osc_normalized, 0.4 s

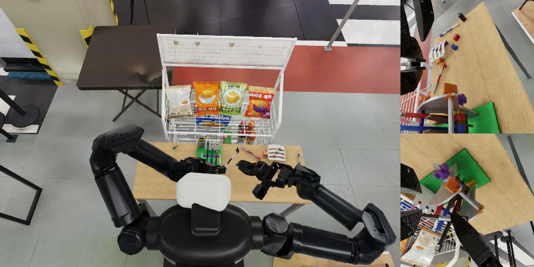R 341 -180 252, 45 61 -65, 39 53 76, 24. L 330 -103 248, 31 -63 -71, 50 74 -45, 15. Camera -112 20 1347, 50 -1 -86, 0 -100 1

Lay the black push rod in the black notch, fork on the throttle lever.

[-0.007, -0.002, -0.008, -0.001, 0.007, -0.002, 0.48, -0.015, -0.086, -0.056, 0.116, -0.195, 0.000, 1.00]
